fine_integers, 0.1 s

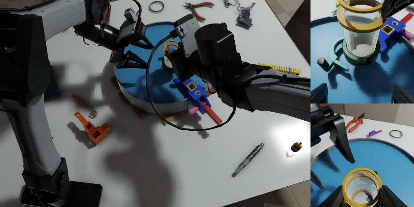R 358 48 176, 66 61 -43, 68 -73 0, 39. L 374 128 126, -3 -84 -55, -100 3 1, 65. Camera -88 -1 737, 46 12 -88, 13 -99 -7
35760,4818,17621,-22109,-8669,-13885,3940,37363,12849,12623,15934,-16362,8526,6493

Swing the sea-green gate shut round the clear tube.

35722,4725,17297,-22163,-8670,-13831,2744,37345,12851,12638,15935,-16363,8527,6532
